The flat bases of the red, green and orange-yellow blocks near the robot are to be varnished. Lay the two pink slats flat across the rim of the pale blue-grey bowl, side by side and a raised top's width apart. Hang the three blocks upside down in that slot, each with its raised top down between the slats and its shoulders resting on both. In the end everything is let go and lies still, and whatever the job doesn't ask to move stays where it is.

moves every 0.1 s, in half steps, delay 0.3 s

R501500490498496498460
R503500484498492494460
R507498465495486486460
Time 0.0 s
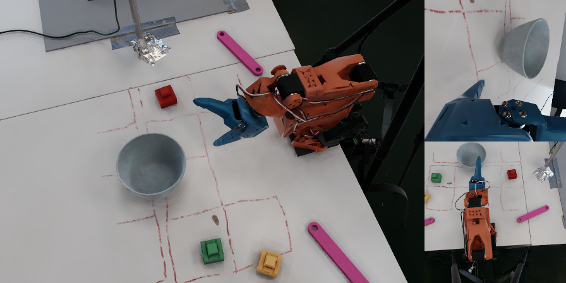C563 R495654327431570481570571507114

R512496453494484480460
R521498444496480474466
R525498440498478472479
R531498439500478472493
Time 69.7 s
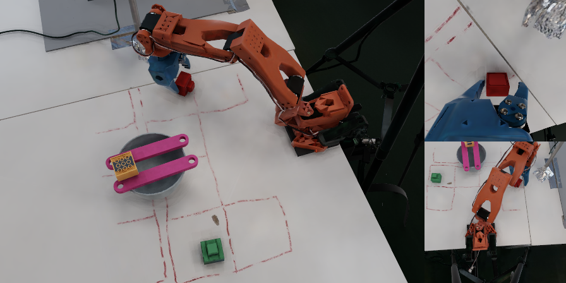C563 R483663361519598498466504406046

R500500500500500500467
R500500500500500500471
R500500500500500500471
R500500500500500500471
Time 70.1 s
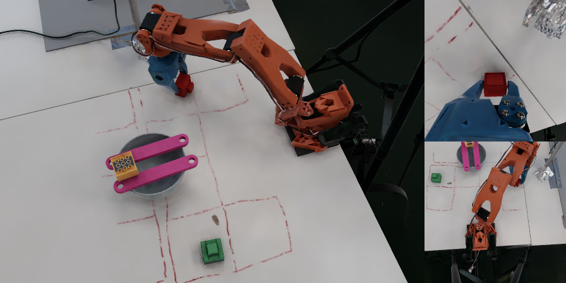C563 R483662361519598498466504406030

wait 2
R500494498500498504490
R498488498503498510490
R493474491508494521490
R489466483511490531490
R488460475511486533490
R488462471509484535490
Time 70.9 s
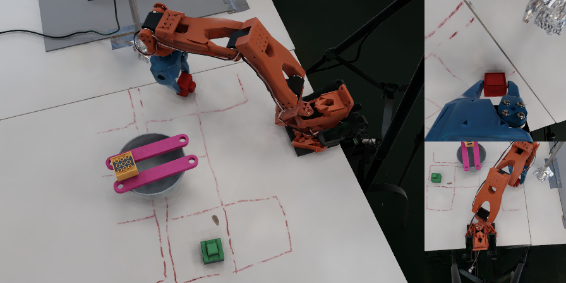C563 R483660360513599500467504406030

R487464469509482537490
R489464467507482536490
R489466465507482536490
R491468465505482538490
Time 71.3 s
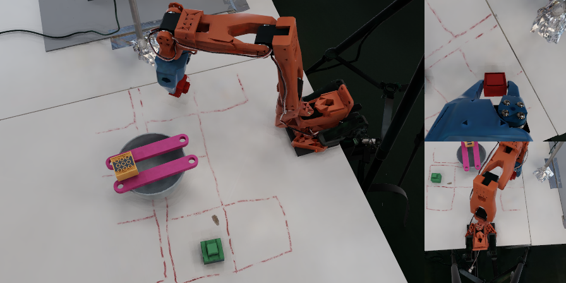C563 R481652354488599506477504403030

R493470464503482538490
R493470464503482536490
R495472464501480536490
R497474464501480538490
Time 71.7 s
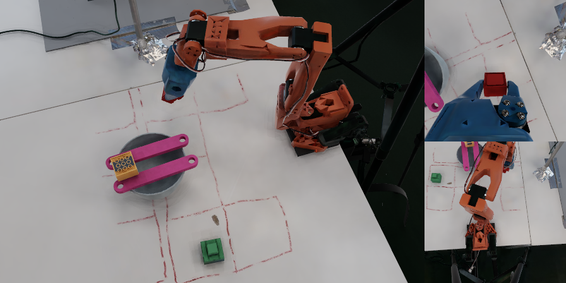C563 R479646346462592506490503401030

R497478462499482538490
R499480462497482536490
R501482464497482536490
R503482464495482537490
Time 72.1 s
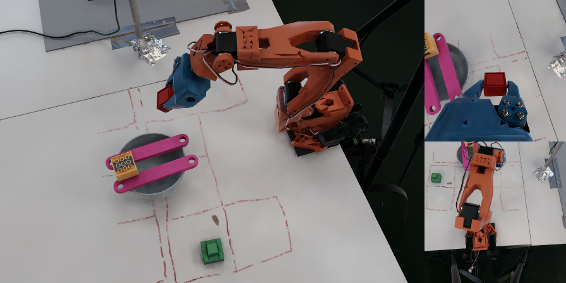C563 R478641338438579500504502400030

R505486463493482537490
R505488463493482537490
R505492465491482535490
R507492467491482533490
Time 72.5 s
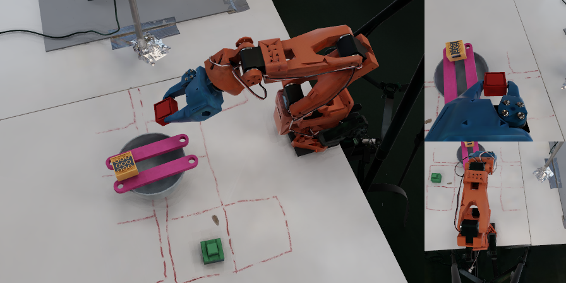C563 R479638330421560487517502401030

R504496480496488518490
R502498482495492512490
R502496480495490514490
R503498484495492512490
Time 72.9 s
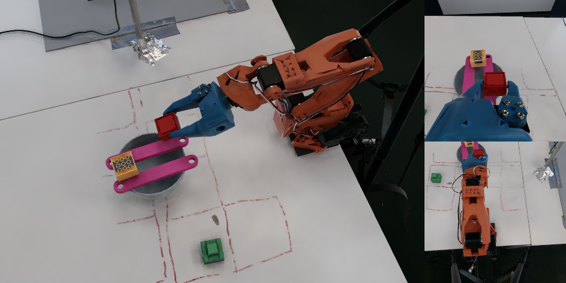C563 R480637324413542475528501404030

R501496486495494512490
R501498488497494510490
R499500490499496506490
R499502488498494504490
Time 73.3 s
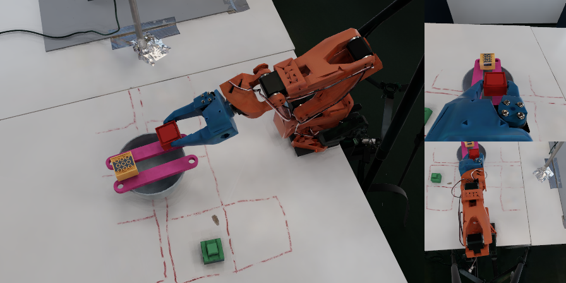C563 R481637320411534469534501406030

R499502488498494504490
R500502494
hold
hold
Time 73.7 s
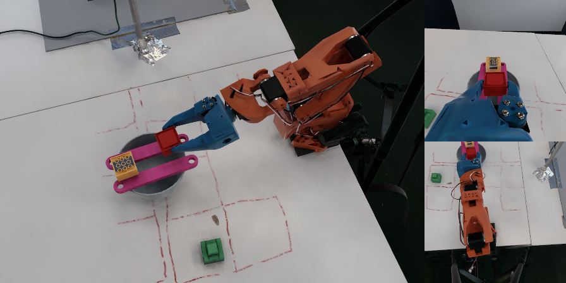C563 R481637318411530465537501407030

hold
R490498495500500502507
R481500492500500504500
R471500486
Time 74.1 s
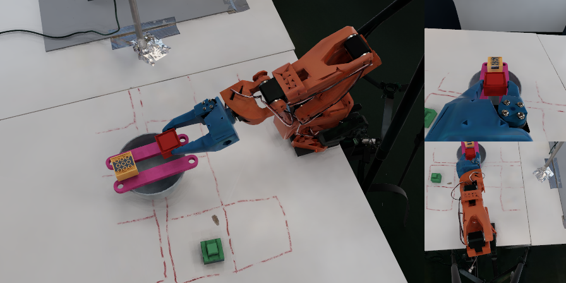C563 R481637318411530464537501407030

R467498485
R471498488500500504500
R481504494
R492512497
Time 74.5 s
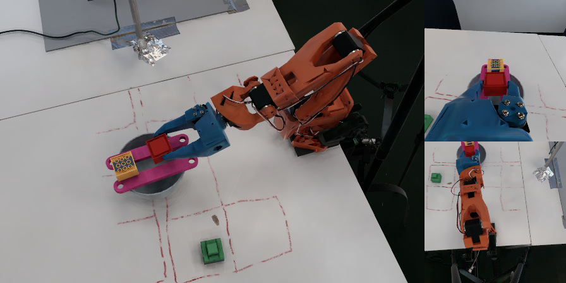C563 R476639315411530464538501407030

R494512499
R496506500
R498506500
R498510500
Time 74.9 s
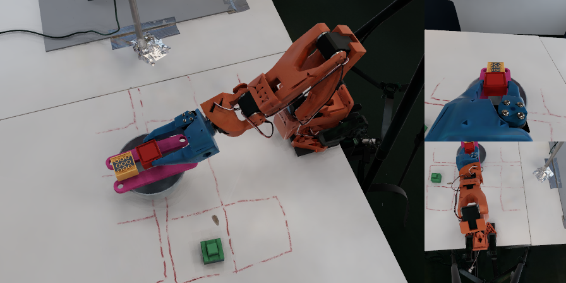C563 R473640314411528464538502407030

R500508500
R500508500
R498510500
R500508500
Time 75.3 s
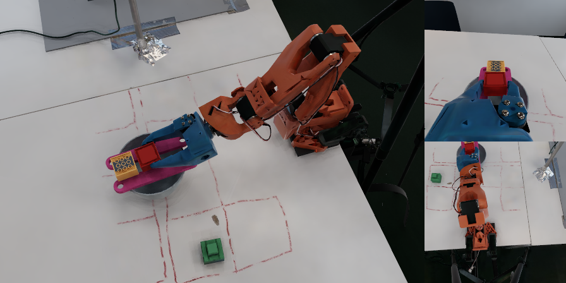C563 R473642314411527464538502407030

R502506502
R502504502
R500504502
R500504500
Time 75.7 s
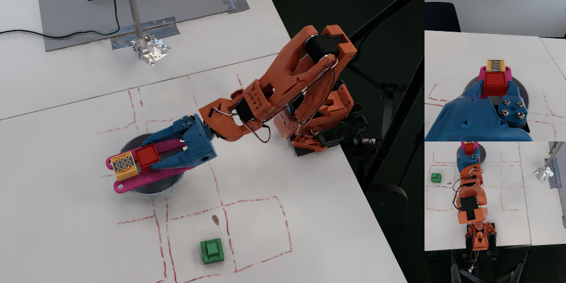C563 R473642314410525464538502407030

hold
R502504502
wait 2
R500502500500500498520
R500502500500500498520
R498496500498500502514
R498496500
hold
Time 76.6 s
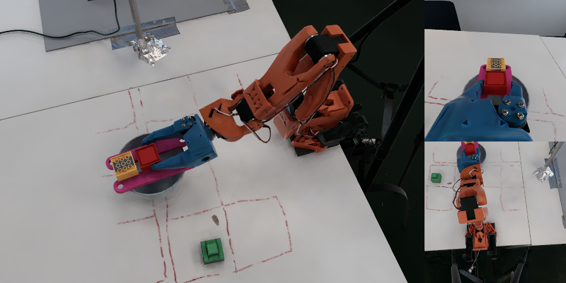C563 R473643314411526464538502407047

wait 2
R504492498500498498500
R508484497502498496500
R520474502503498490500
R531470507508498481500
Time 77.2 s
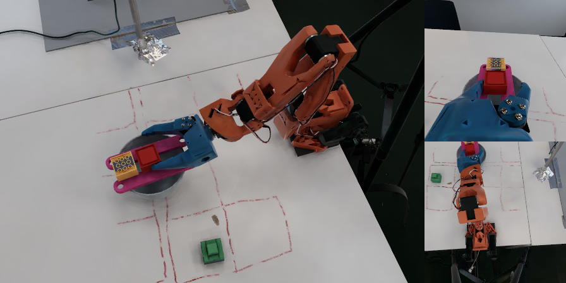C563 R473643314411528464538502408049

R533466507510498477500
R533466505512496475500
R525476482512486481500
R517484460513476487500
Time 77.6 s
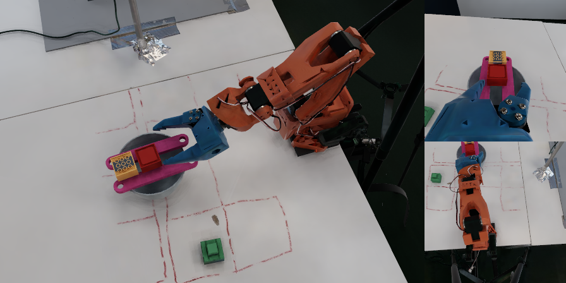C563 R479640316418546466540502408049

R516498452517470489500
R512506451519468490500
R512512455523468490500
R511514461523470490500
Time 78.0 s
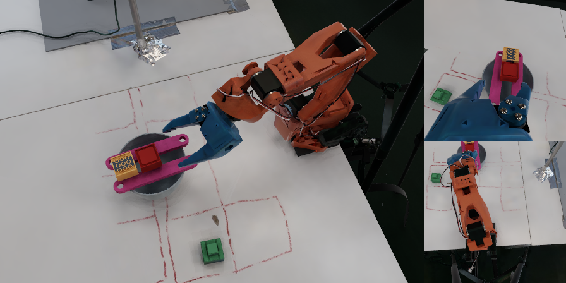C563 R484637310430559460553506416049

R511514467525472490500
R512514471525472490500
R512514471523472492500
R512514473525472490500
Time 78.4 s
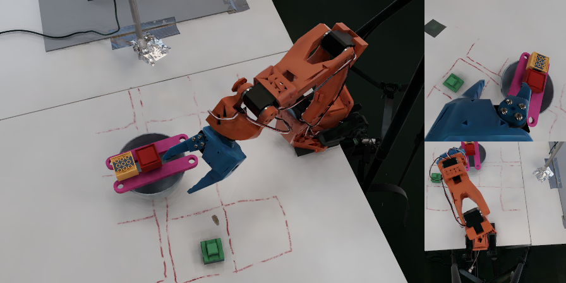C563 R487641301445572458571515432049

R512514475525472490500
R512512473523472492500
R514512475523470490500
R514512477525470490500
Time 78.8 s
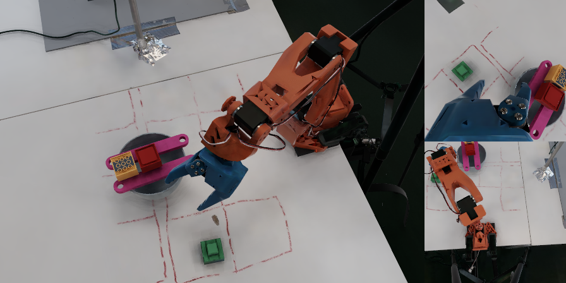C563 R489644296459584464585520451049

R514512477523472490500
R514512477523472490500
R514512477523470490500
R512510477521470490500
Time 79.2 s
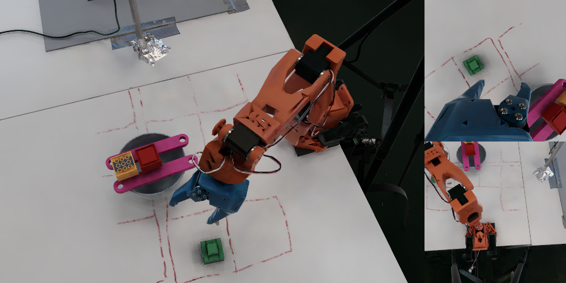C563 R493648291473593473595520474049

R514512479523470488500
R514512481521474488500
R509508487512484495500
R505508490508488495500
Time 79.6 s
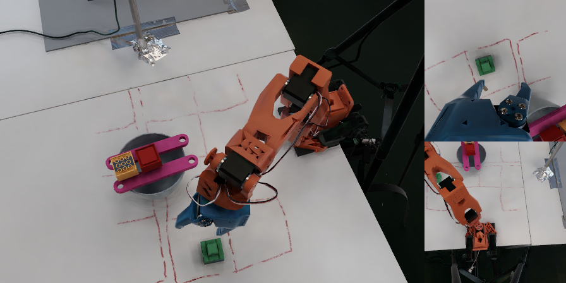C563 R496650287486598487599514499049

R505508492510488495500
R505510492510488495500
R505508492508488495500
R505510494508492495500
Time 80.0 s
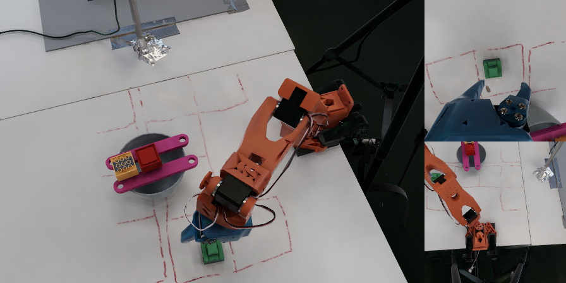C563 R498653285492600495599508511049

R502512496506494496500
R502510496504496498500
R502504498
hold
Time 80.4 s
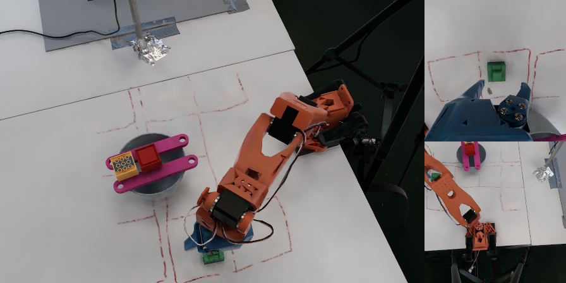C563 R498655284496600500599504517049

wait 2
R500506498
R500514500
R500520500
R500522500
R498518500
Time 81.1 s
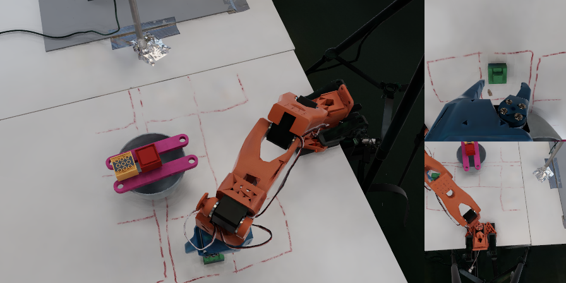C563 R499658284498600503598502518049

R498514500500500500500
R498512498
R500514500
R500514500
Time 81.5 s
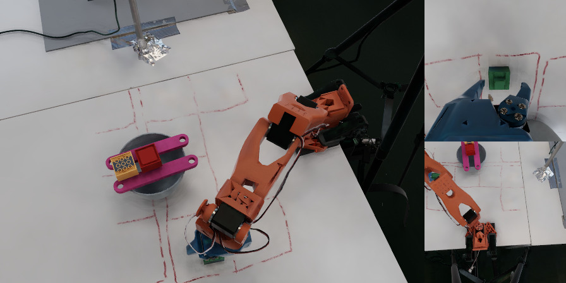C563 R499661284498600503598502518049

R500512500
R500506500
R500504500
hold
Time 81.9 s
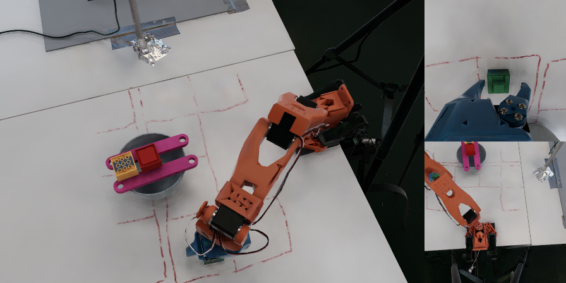C563 R499663284497600502598502518049

hold
hold
R500502500500500500460
R500502500502500500460
R500500500500500500463
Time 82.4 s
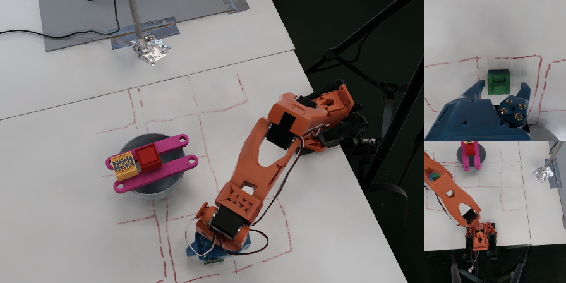C563 R499664284497600502598502518049

R500500500500500500471
R500500502502500500471
R500500500500500500471
hold
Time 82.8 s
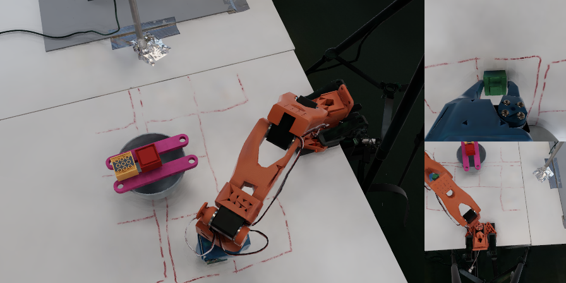C563 R499664284497600502598502518031

hold
R500492502498500502490
R498484500494502504490
R494482504485510509490
R489478507475518514490
R491480511473524514490
R495486510471526514490
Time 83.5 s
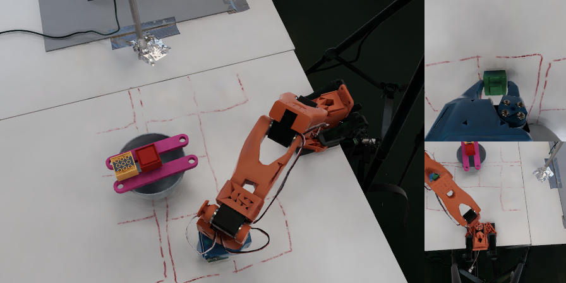C563 R499663284495600498598506517030

R493490511469526515490
R493494511469528513490
R493494511469528511490
R491494513469526511490
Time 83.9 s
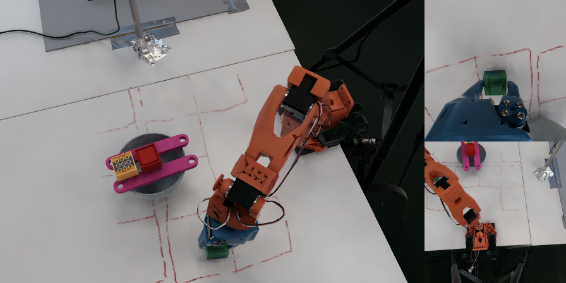C563 R499660285483596479598518502030

R491494513467526511490
R493494513467526509490
R493496513467526509490
R491496515466526507490
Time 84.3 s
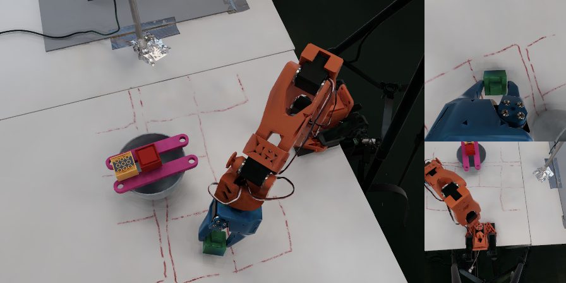C563 R498659286470587461595524480030

R491496517466524507490
R493494513464522507490
R493494515464522505490
R493494517464522505490
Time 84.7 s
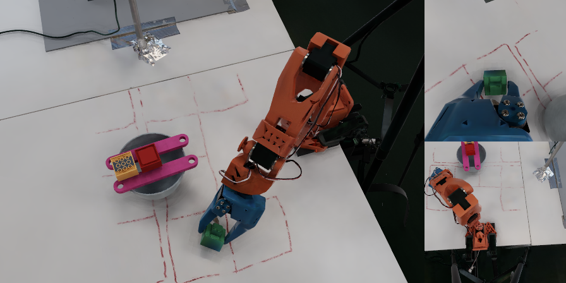C563 R497659288459574447589521460030

R494496519464522505490
R494496521464522505490
R494500527466520505490
R494506529472518504490
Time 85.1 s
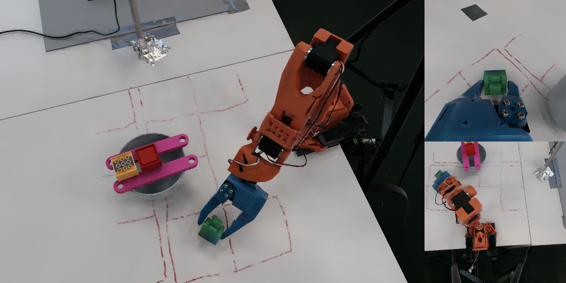C563 R496657290448555435582512444030

R496508524482514501490
R497510514488508503490
R497512508490506505490
R497516508490506503490
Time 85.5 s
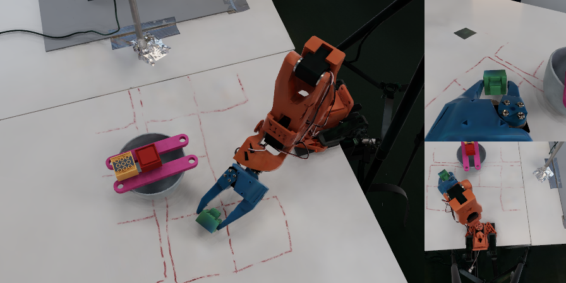C563 R496657295439539431576503435030

R495512506488506505490
R494510504490504505490
R494508502492504503490
R494504502496504500490
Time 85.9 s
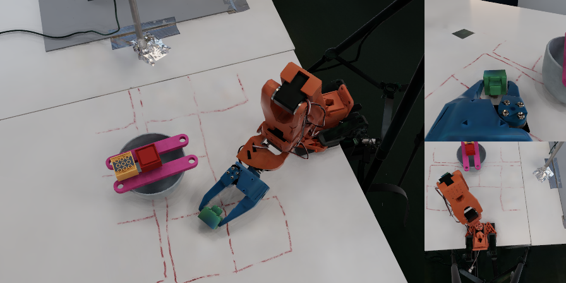C563 R496661296437533429575502434030

R494502504
R494500504
R494500504
R494500504
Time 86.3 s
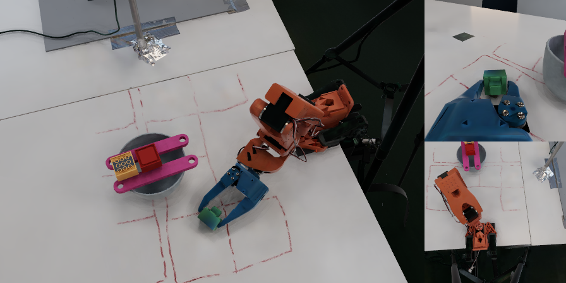C563 R496661296436529428575502434030

hold
hold
hold
hold
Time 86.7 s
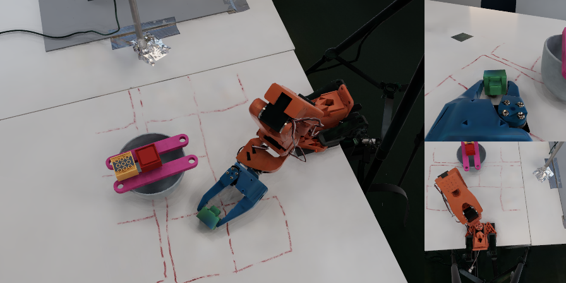C563 R496661296436529429574502433030

hold
R500500500500500500517
R500500500498500500517
R500500500500500500514
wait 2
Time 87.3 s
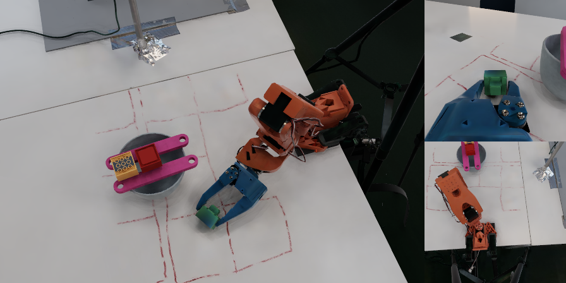C563 R495662297435530430574501432042

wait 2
R500500498504500498500
R500500498507500493500
R504498496515498487500
R507500493522496480500
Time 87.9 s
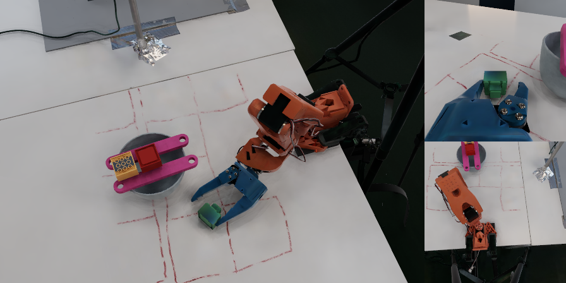C563 R495662296435531430574501432046

R505498494524496478500
R506498496526498476500
R504496496526498476500
R501494494524498478500
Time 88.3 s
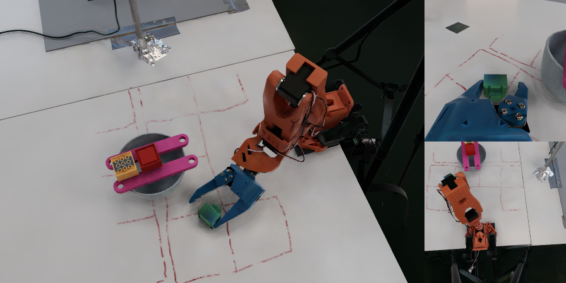C563 R495662296441549437573501432046

R503494494526498478500
R504496496526498476500
R504496496526498478500
R506498496528498476500
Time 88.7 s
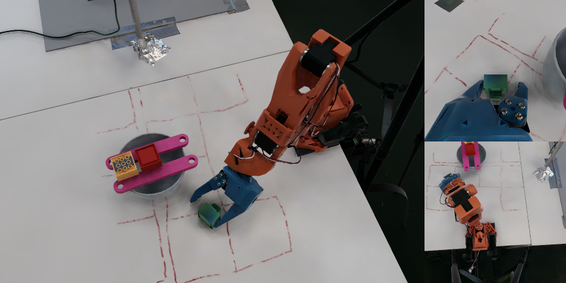C563 R495663296452572450573502432046

R506500498528498474500
R506500498528498476500
R506500500530498475500
R506500500530498473500
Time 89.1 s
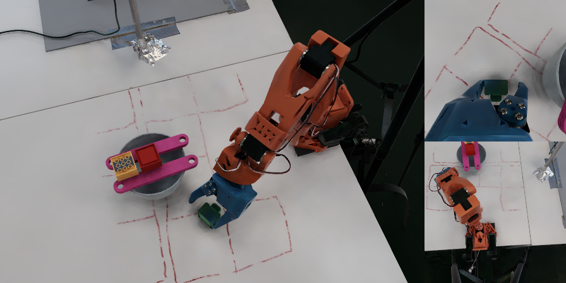C563 R495662296466587465574502432046

R506500500528498476500
R508500499530498475500
R508498499530498473500
R506500500528498476500
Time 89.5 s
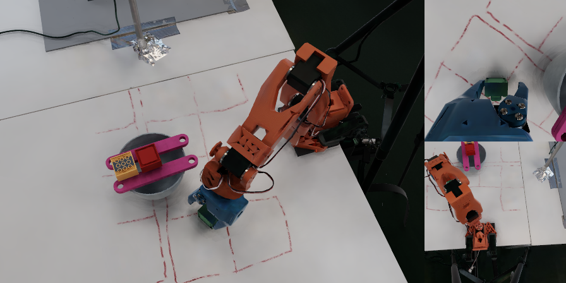C563 R495662296483597485574503433046

R506500500524498480500
R508498499522498480500
R508498499519498484500
R506500500515498487500
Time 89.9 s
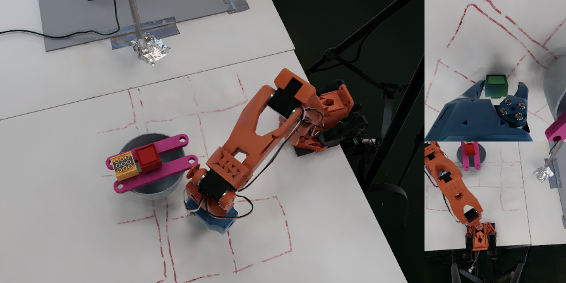C563 R495662296500600505574503433046

R506498500509498493500
R506498500
R506498501
R506498500
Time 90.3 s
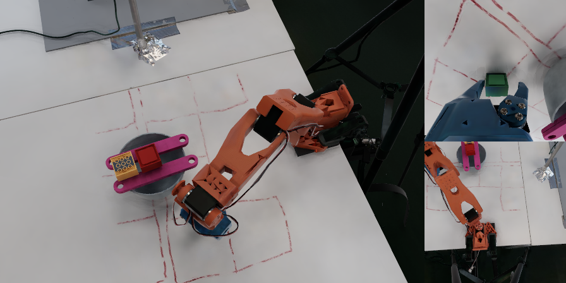C563 R496662296509598515575504434046

R508498501
R506498501
R504498500
hold
hold
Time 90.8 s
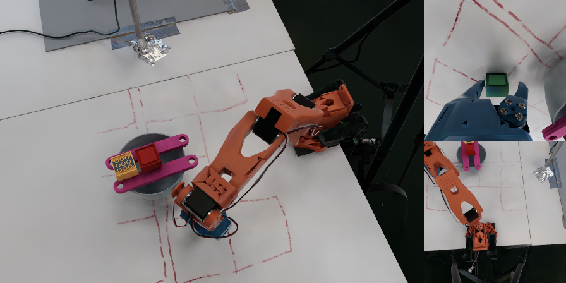C563 R496663297509598516575504434046

hold
hold
R500500500500500500460
R500500500500500500460
R500500500500500500467
